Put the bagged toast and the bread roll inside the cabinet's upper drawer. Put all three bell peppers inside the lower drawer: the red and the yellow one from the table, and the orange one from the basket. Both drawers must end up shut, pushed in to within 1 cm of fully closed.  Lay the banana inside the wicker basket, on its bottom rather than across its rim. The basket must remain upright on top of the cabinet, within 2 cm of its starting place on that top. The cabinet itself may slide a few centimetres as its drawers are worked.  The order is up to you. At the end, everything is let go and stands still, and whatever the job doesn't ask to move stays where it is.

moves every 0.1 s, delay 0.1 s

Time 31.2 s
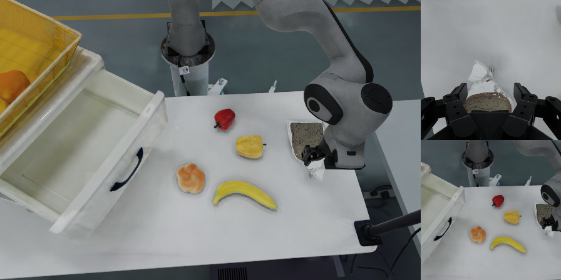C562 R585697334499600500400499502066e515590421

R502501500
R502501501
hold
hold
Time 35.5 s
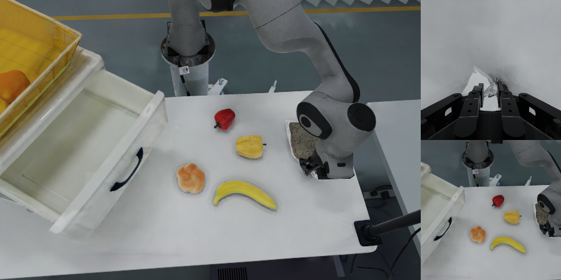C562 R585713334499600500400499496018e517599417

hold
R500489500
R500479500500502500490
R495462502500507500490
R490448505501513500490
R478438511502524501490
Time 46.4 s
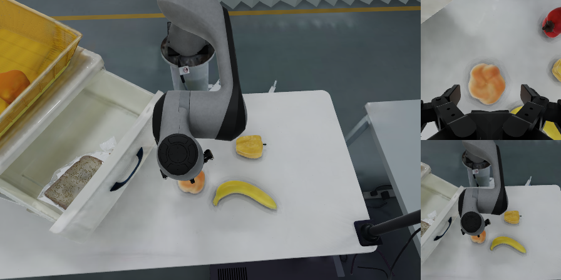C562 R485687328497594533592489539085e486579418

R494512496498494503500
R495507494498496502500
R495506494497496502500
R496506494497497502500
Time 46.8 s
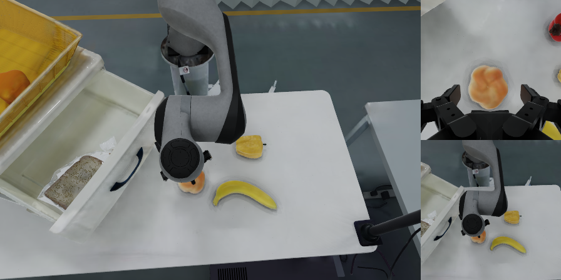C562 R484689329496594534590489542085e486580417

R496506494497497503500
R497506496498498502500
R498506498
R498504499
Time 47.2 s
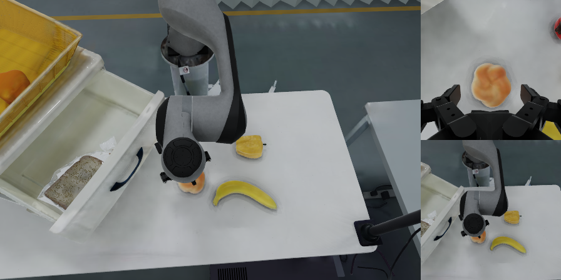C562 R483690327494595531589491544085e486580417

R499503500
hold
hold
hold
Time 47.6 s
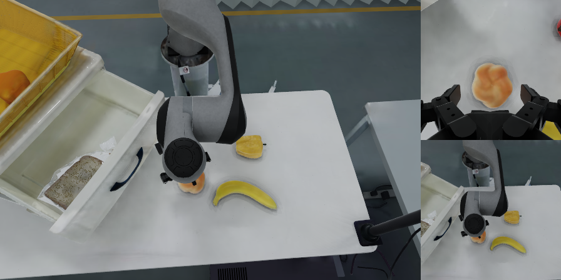C562 R483691327493595531589492545085e486580417

hold
R499508503
R499517506
R498530511501499500500
R498539515
R498542516
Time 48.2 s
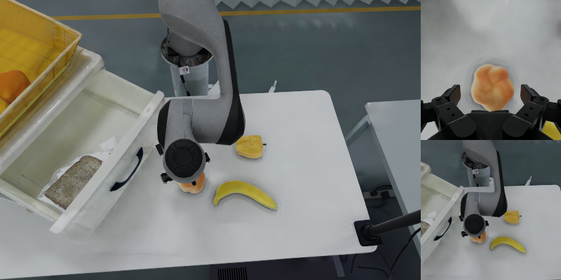C562 R482696329493595531589492545085e486581416

R497541516
R498533513
R498527510
R499520507
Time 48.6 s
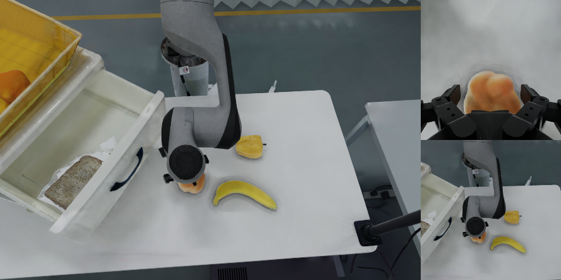C562 R482709333492594532589492545085e487584414

R499515506
R499509504
R500504502
hold
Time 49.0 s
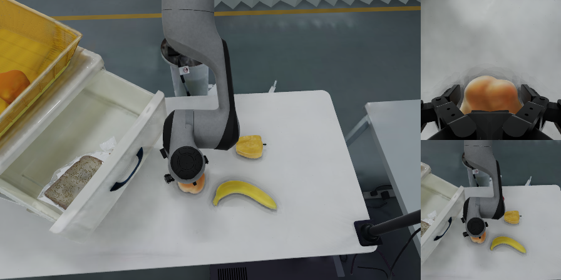C562 R481713335492594532589492546085e487585414

hold
hold
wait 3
R501499500500500499460
R501499500500500499460
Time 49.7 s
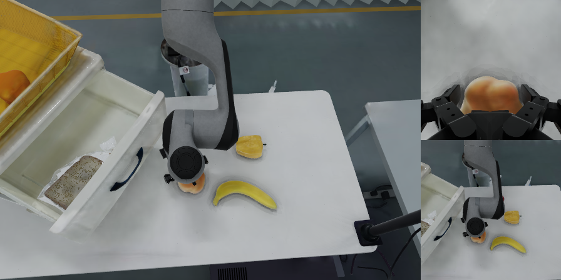C562 R481714335492595532589492546083e487585414

R501499500500500499460
R501499500500501499460
R501499501500501500460
R501499501500501500460
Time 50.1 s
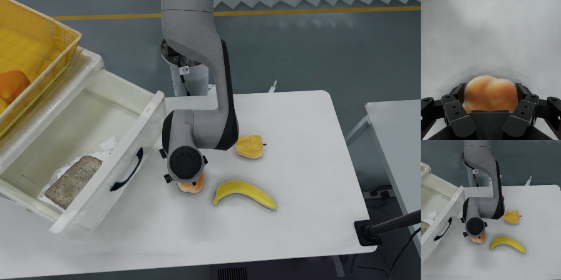C562 R481714335492595532588492546069e487585414

R501499501500500500460
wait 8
R501490499
R501480497
R502462494
R502447494
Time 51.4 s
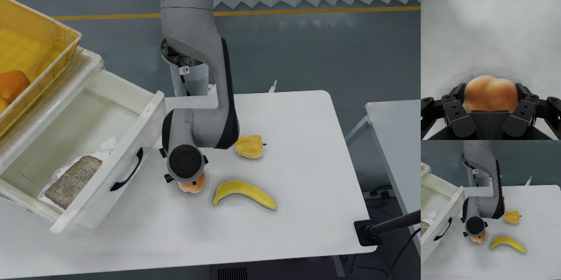C562 R482711334493595531588492546068e487583415

R502434493501501501490
R501427491
R501420489501502502490
R500416488502502502490
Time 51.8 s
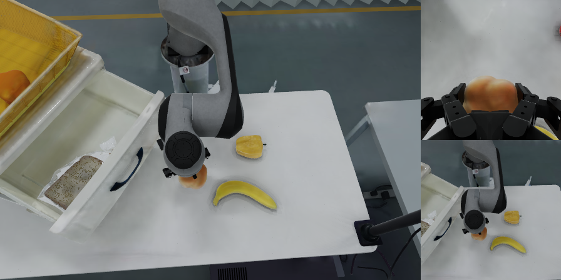C562 R483693332495595530588490546068e486577419

R499413488502503503490
R498412488502504503490
R492413491501504504490
R486414493501505504490
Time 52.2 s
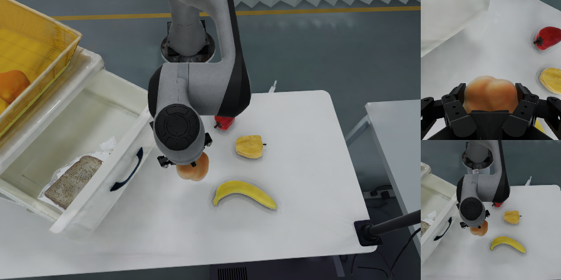C562 R485667329497595530589489545068e484571425

R473418501502505504490
R463422507502506504490
R448432517502506504490
R437441524502505504490
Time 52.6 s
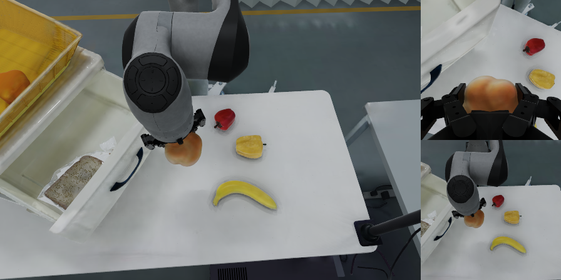C562 R479642330498595530590489541068e482566429

R428453532502504504490
R424461538503504504490
R426472542503504504490
R430479544503503503490
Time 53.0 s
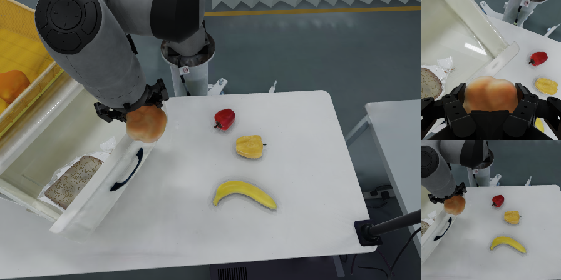C562 R460627338499596530593490537068e477561436

R443490541503503503490
R454498537503503503490
R470513529502503503490
R481526522502502503490
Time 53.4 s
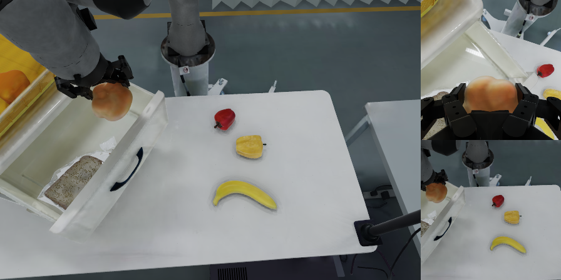C562 R443623348500595531594489532068e472557443

R489544515501502504490
R491557512501502504490
R492565509501502504490
R493568507501502504490
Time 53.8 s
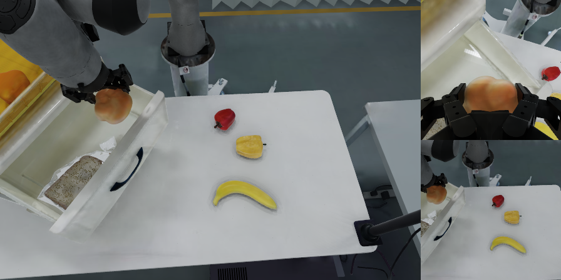C562 R441636352502595531594488531068e472556445

R494563504501502504490
R494557501501502504490
R495548499501502504490
R495541497500502504490
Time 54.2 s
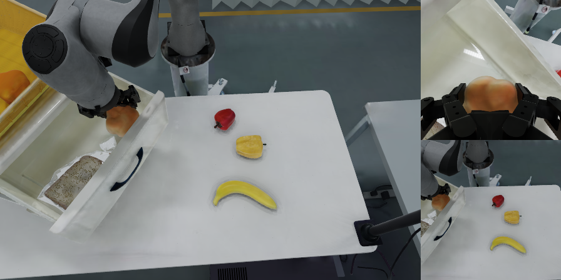C562 R440655354501595532594489531068e472557443

R495537496500502504490
R495535496500502503490
R495531495500502503490
R495528495500503503490
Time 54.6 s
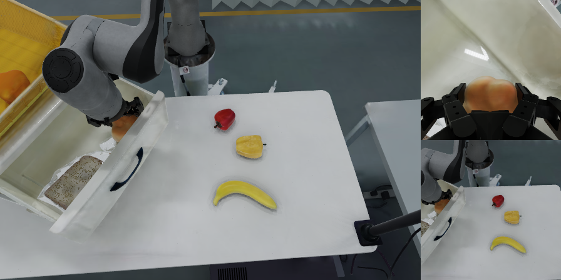C562 R440666355500595532594490532068e472558441

R496519494500503502490
R496511494500503502490
R496505494500503502514
R496503494500503502513
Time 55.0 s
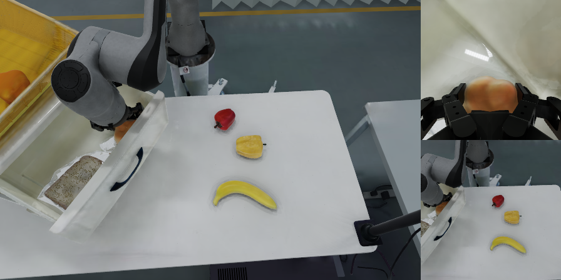C562 R440671355499595532594490532068e472559439

R496503494500503502513
R496502494500503502507
R496502494
R497502494
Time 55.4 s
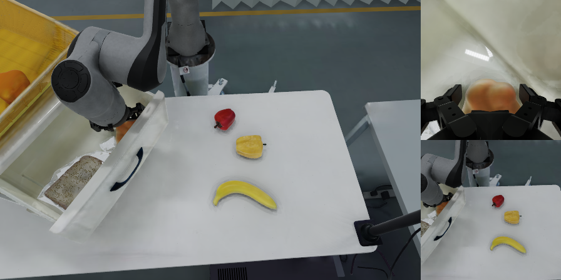C562 R440671355499595532595491530081e472559438

R497502495
R497501496
R498500498
hold
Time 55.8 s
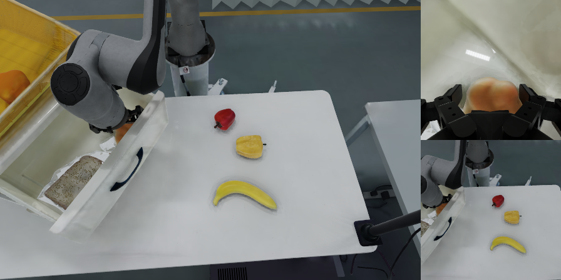C562 R439672354499595532595492529080e472560437

hold
R500499502
R500499502
R500499502
R500499502
R500499502
R500499502
R500499502
R500499502
R500499502
R500499502
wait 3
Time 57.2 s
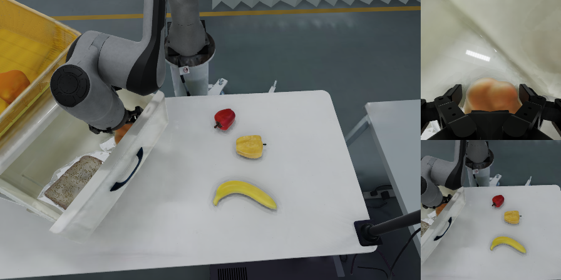C562 R439672353498595532595492529080e472560437

R500488501
R500478501
R500456500
R501437500
R504422497499494498460
